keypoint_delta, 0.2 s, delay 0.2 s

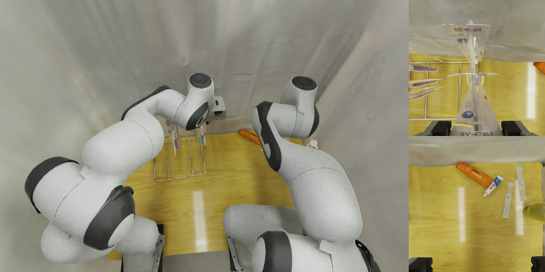R 283 779 435, 1 100 -2, 100 0 8, 78. L -17 811 501, -1 100 7, 99 0 15, 41. Camera 1126, 0 88 48, 100 1 0

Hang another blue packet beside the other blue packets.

R500500500500500500500500500 L494508523496500493505500494
